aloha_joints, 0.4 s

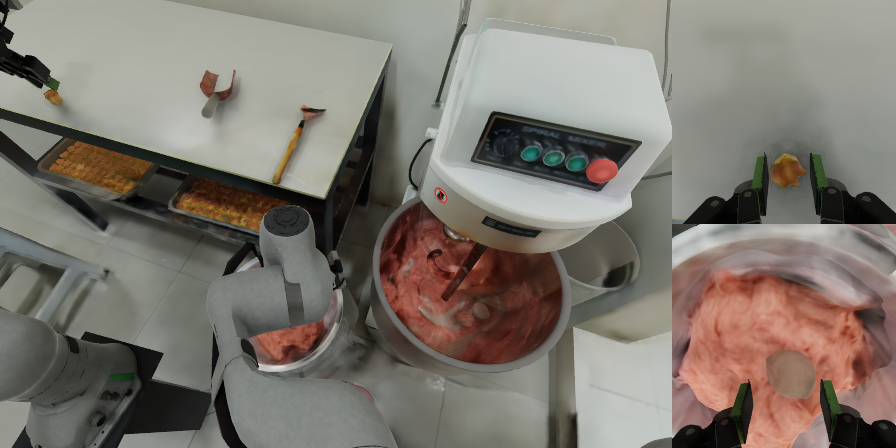R joints -61 -59 118 -104 69 119 87, 248 119 609, -7 8 -99, -86 -51 2, 59. L joints 6 3 29 -117 -21 137 48, 551 801 871, 39 -1 -92, 0 -100 1, 38. Camera 40 -43 1353, 51 12 -85, 24 -97 0
[0.104, 0.060, 0.498, -2.043, -0.369, 2.383, 0.844, 0.43, -1.069, -1.024, 2.055, -1.811, 1.201, 2.081, 1.524, 0.68]

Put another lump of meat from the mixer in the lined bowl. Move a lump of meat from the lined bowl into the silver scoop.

[0.085, -0.182, 0.431, -2.138, -0.139, 2.238, 0.707, 0.43, -0.935, -0.913, 1.885, -1.925, 1.099, 2.008, 1.562, 0.67]
